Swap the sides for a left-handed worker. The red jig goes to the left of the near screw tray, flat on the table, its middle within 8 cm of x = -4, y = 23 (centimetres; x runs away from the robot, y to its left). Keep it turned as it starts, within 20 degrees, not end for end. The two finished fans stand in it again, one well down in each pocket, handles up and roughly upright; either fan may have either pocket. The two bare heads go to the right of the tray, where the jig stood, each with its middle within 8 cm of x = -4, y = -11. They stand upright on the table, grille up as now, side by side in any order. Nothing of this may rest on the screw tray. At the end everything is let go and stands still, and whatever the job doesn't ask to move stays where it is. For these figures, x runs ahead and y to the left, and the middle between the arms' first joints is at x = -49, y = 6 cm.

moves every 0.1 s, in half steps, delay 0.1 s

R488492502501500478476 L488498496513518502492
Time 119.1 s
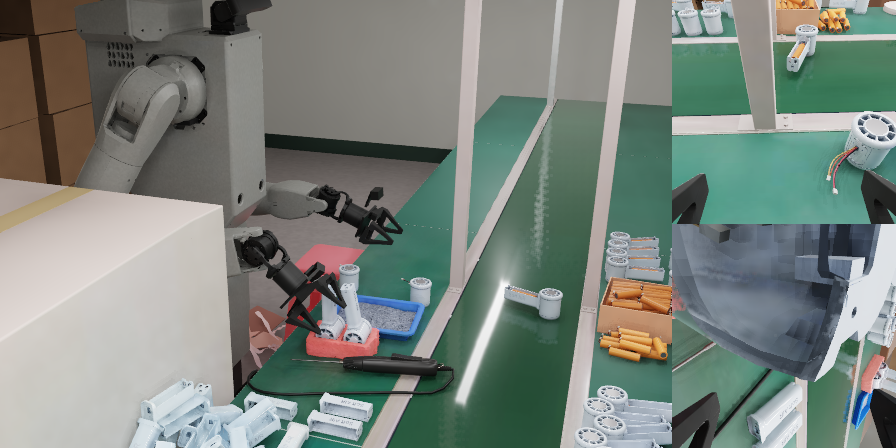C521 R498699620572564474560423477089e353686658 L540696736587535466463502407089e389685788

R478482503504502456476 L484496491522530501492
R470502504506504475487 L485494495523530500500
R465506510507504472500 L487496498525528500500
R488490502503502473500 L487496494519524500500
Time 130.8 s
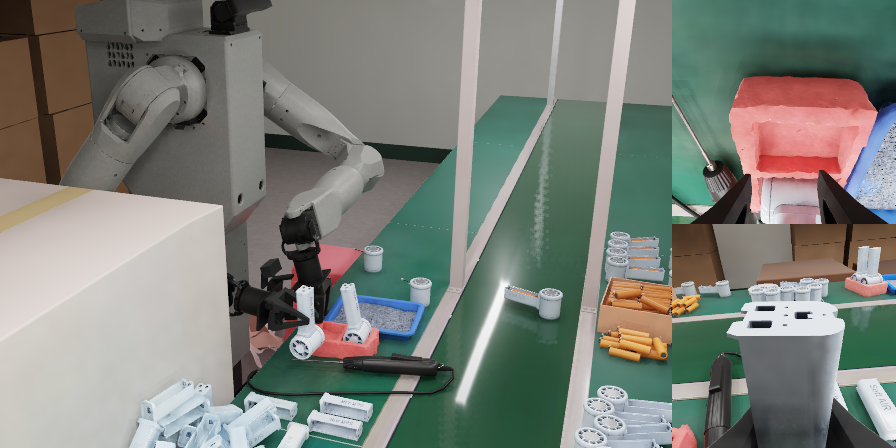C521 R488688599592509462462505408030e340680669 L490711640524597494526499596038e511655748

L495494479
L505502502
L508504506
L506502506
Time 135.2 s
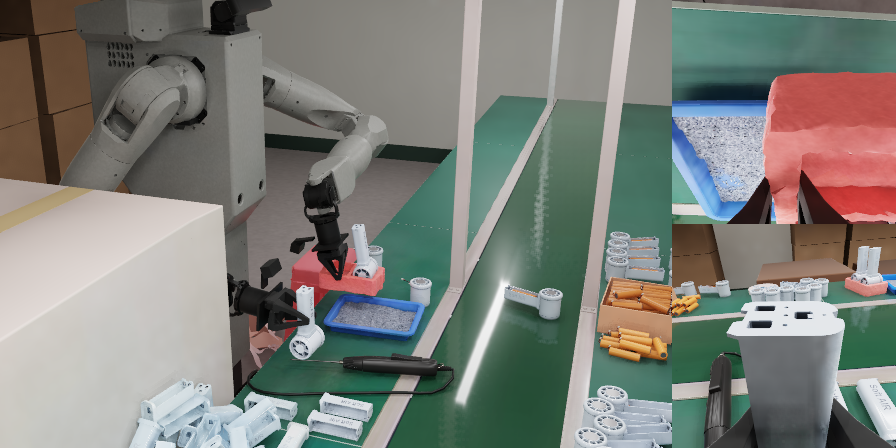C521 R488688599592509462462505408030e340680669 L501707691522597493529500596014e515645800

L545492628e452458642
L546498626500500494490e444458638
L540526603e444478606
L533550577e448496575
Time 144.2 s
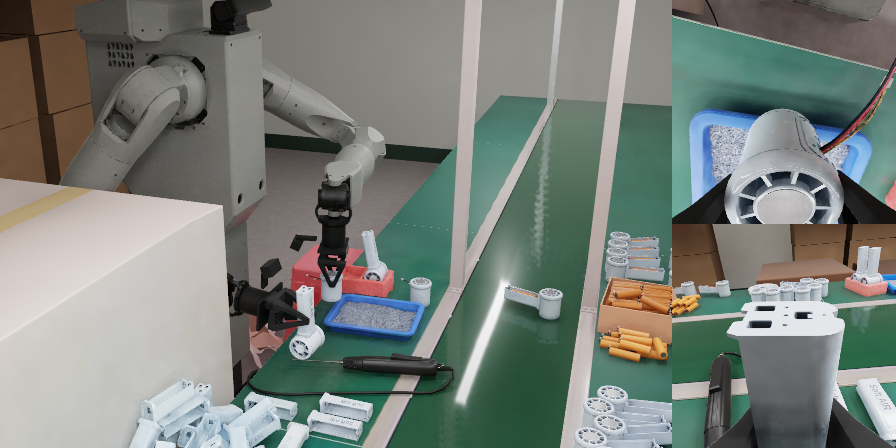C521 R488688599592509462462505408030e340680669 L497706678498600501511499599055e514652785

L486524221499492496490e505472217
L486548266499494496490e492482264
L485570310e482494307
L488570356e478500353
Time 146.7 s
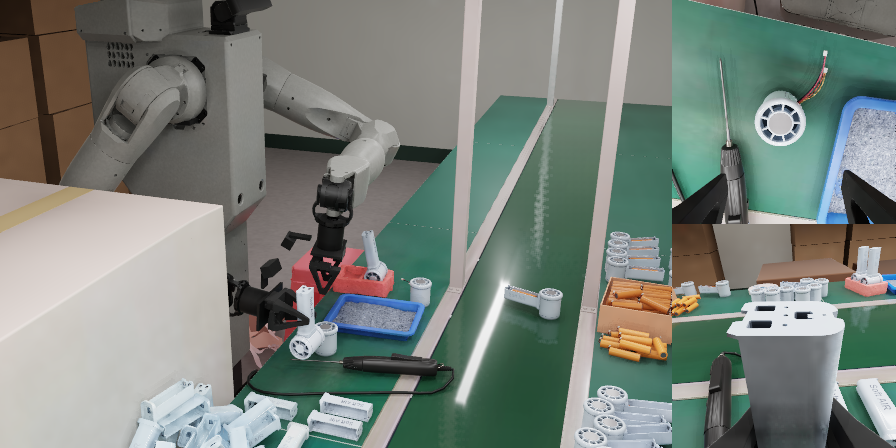C521 R488688599592509462462505408030e340680669 L493686639488599505516497599063e522636742

L489384421498514513500
L473430399501514515500e484432393
L461466389504516518500e469436381
L469484388505514513500
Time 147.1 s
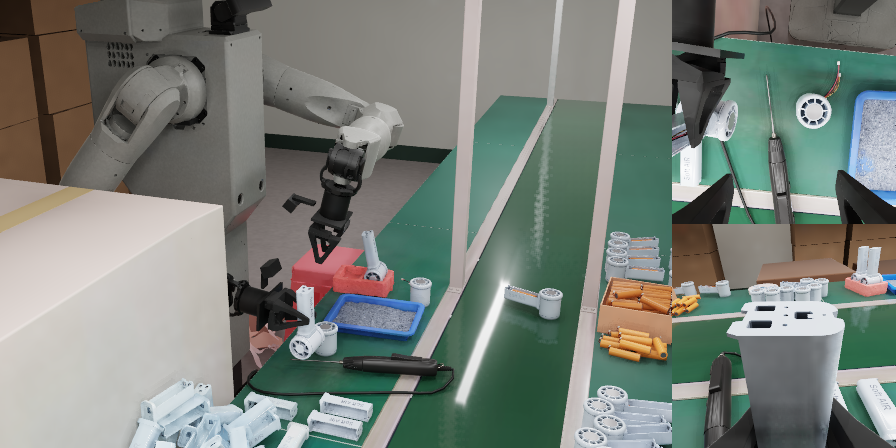C521 R488688599592509462462505408030e340680669 L491667625477597507526499597059e522623727

L473482387500512513500e446460387
L472496408502510512500e453460406
L479502427503508508500
L484494448499506504500
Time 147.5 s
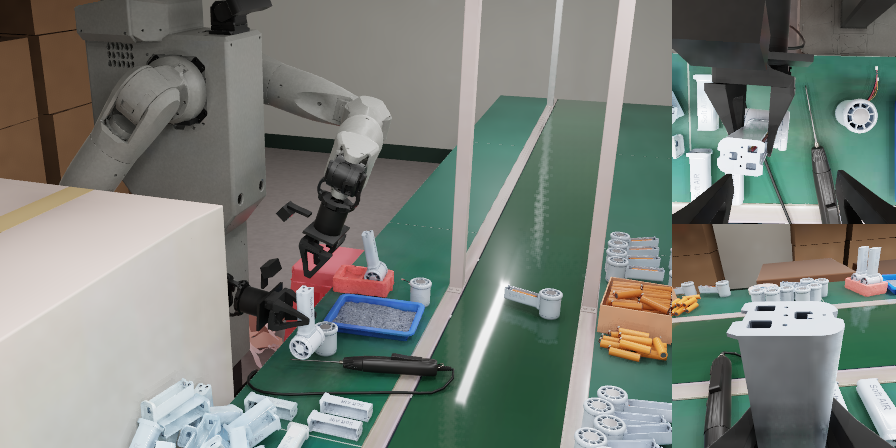C521 R488688599592509462462505408030e340680669 L487666606469594512534499594059e514616709

L486496467e484466467
L493498486e497470484
L508494493
L505490496
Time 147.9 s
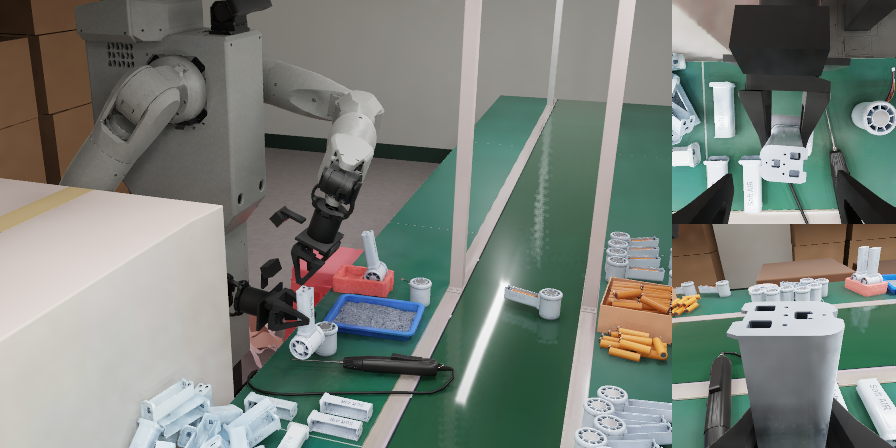C521 R488688599592509462462505408030e340680669 L484666601468594512536500593059e510612702

hold
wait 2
L491520505
L482538508
L486554507
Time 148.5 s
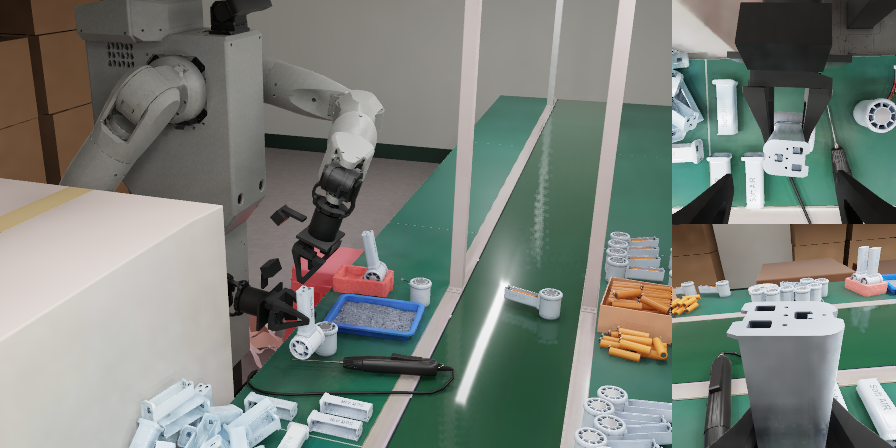C521 R488688599592509462462505408030e340680669 L484667601469594512536501593059e510612702

L489564506
L493552505
L496534501
L497514497501500502460
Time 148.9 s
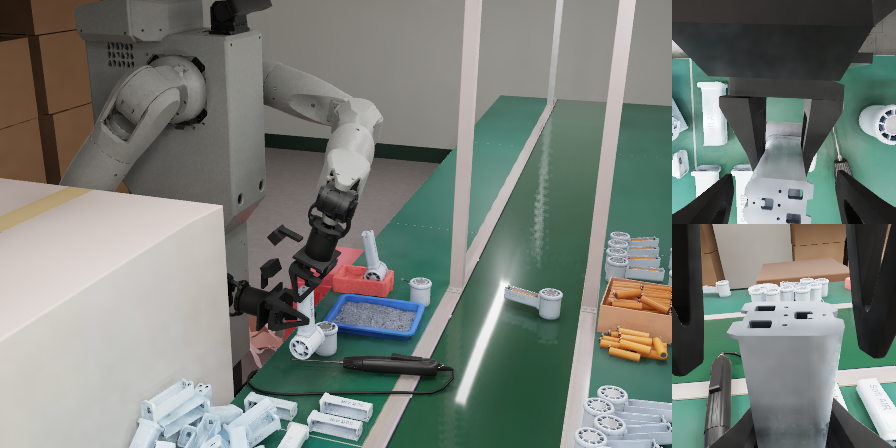C521 R488688599592509462462505408030e340680669 L482678602468594512536500593059e510617703

L499504496501500502460
L497500499500500500475
L496498501500502500486
L498498501500502500486
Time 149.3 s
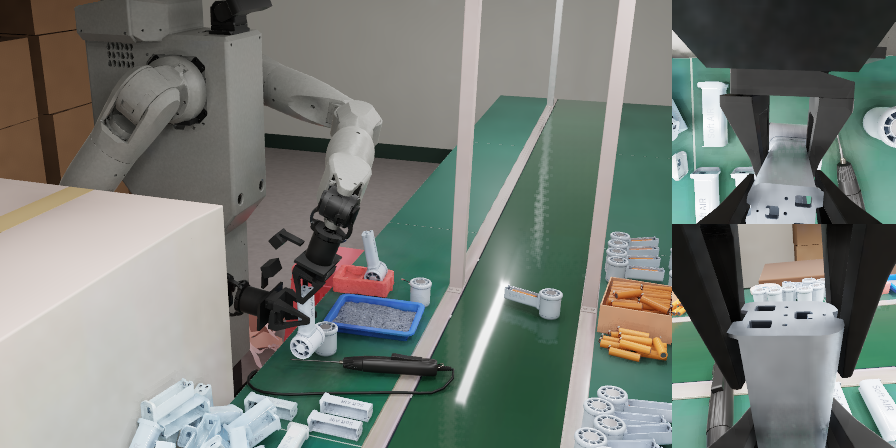C521 R488688600593509463463505407030e340680669 L482679602467594512535500594034e509618703

L498498501500500500486
hold
R499500498501502502526
R499500498501502502526
R484498508500500500519
R469500519
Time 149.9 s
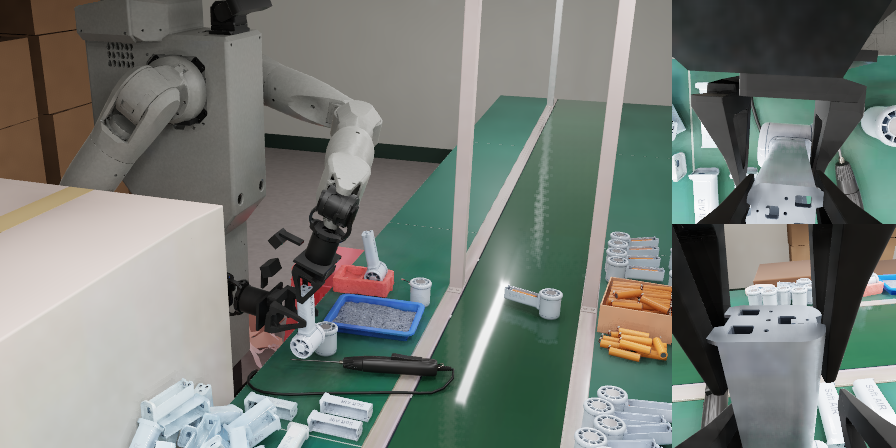C521 R488688599592509461461505408053e339680670 L482679602468594513536500593034e509618704

R442504527 L502500518
R425510533 L505502539
R428508531 L515502579
R440508527e464464561 L529504608
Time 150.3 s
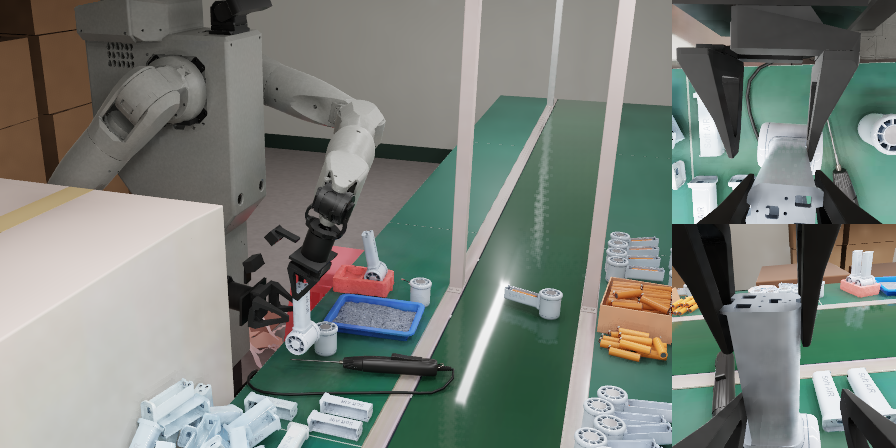C521 R477687604592508462462505408055e332674675 L480678606467594512537502593034e512618708

R458508513e486480556 L542506638503494497490
R475504513 L541502649501494497490e572502646
R489502512 L536498659e568500658
R496500508 L532498671500496500490e561500669
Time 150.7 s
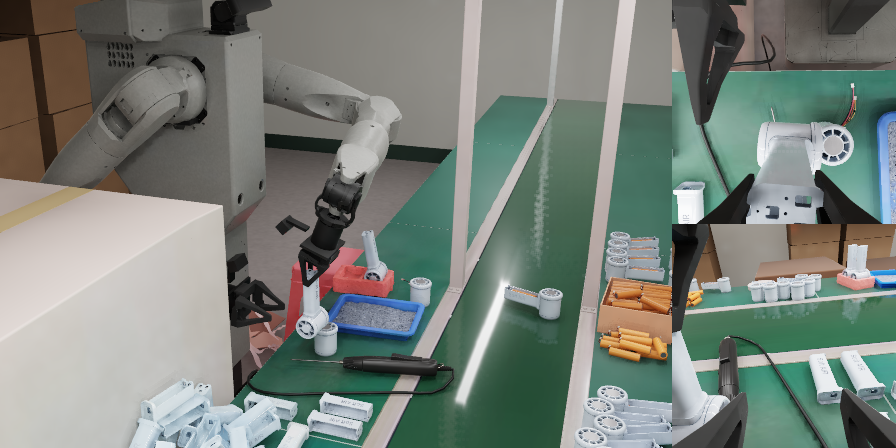C521 R470688606592509461460505408055e328670684 L484680627468594513535499594034e523619727

R499502504 L534498683500494500490e554498685
R501502504e508504516 L538500694499492498490e546498698
R501502504e510504518 L536500706499492498490e534498713
L536502718500494500490e523496725
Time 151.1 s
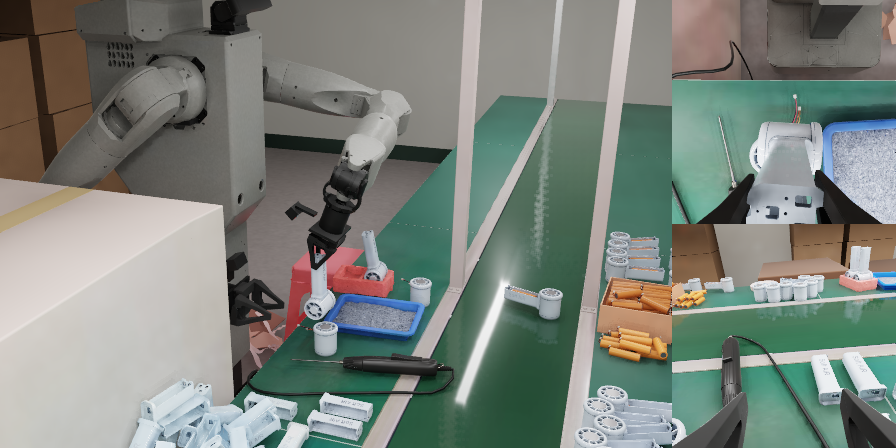C521 R469688607592509462461505408055e327669685 L488679648468594512534500594034e530619748

L535502729500494500490e509496738
L535502740500494500490e494494752
L534500751500492500490e478492766
L534502763500492500490e459488779
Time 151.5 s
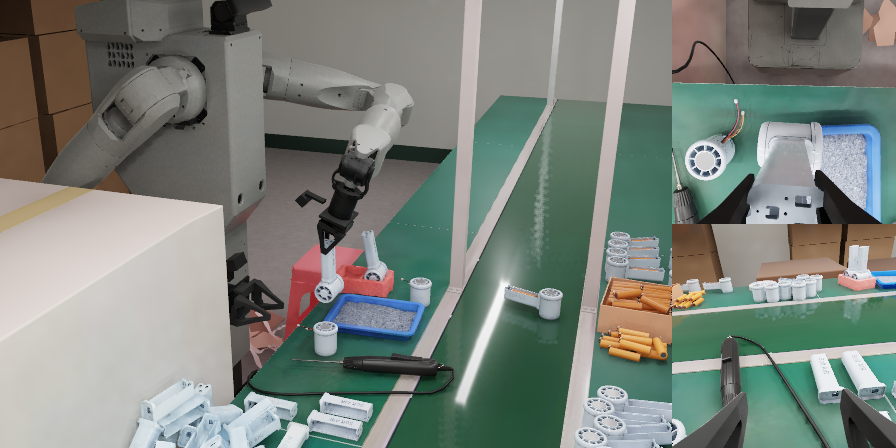C521 R469688607592509461461505408055e328669686 L493679670468594511532499595034e532618770

L534502774500494500490e438486791
L536502786500492500490e417480802
L540510780500494500490e401480795
L545516776500494500490e387480785
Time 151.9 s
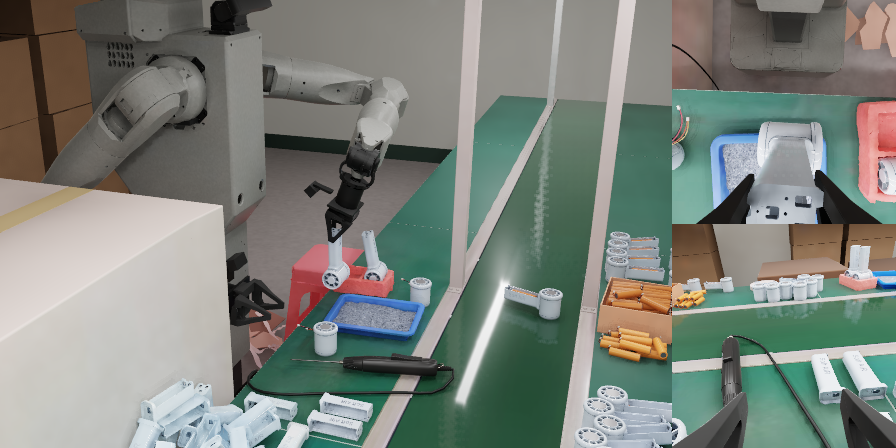C521 R469688607592509462461505408055e328670686 L497680691468594511531500595034e530618792

L548520754e387482760
L549524733e388482732
L544524701e396484695
L538522669e410486661
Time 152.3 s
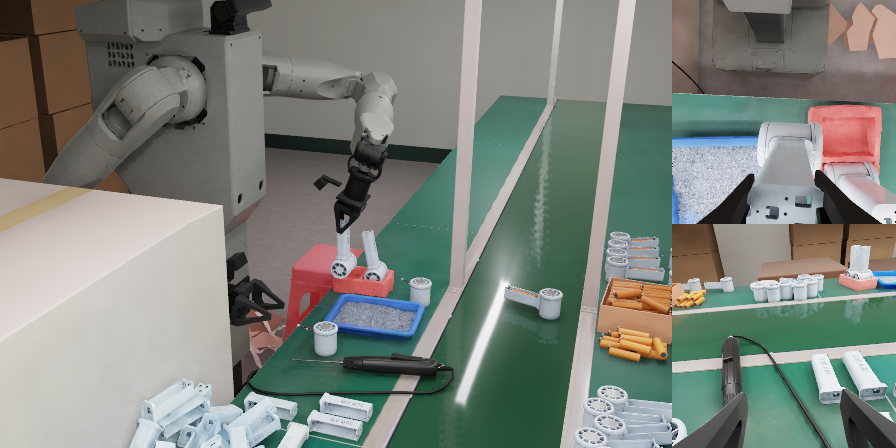C521 R469688607592509462461505408055e328670686 L502682711468594510530500595034e523617813

L526516629e428488621
L516510588e449492579
L508506546e472496541
L504502511
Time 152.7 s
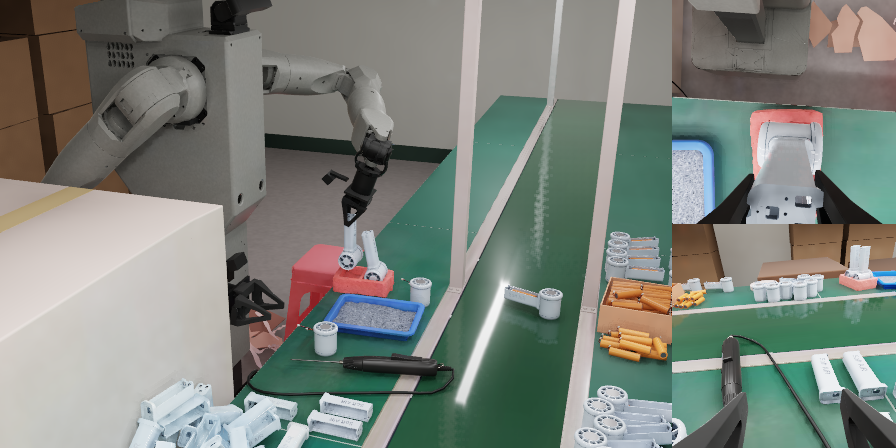C521 R469688607592509462461505408055e328670686 L506684730468594511528499596034e513616830

L500498494
L500496494
L501498496
L499498496
hold
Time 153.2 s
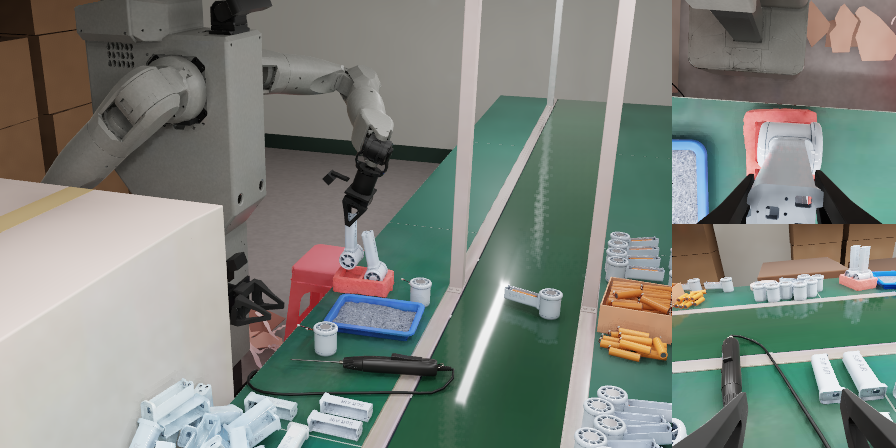C521 R469688607592509462461505408055e328670686 L506684730468594510528499596034e512616831

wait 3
L503504497500498500490
L507510495500496500490
L506512494
L507514495502494499490
L506510498
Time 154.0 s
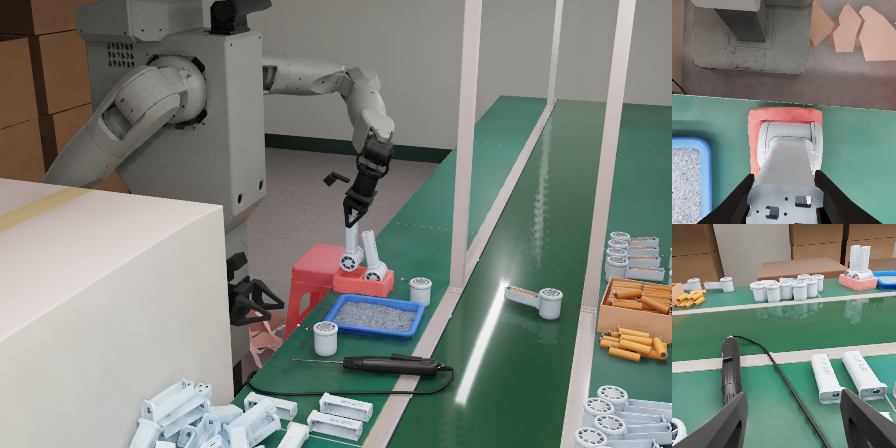C521 R469688607592509462461505408055e328670686 L507685729467594509527500596034e513616830

L503512501
L501516502
L501520502
L499520503
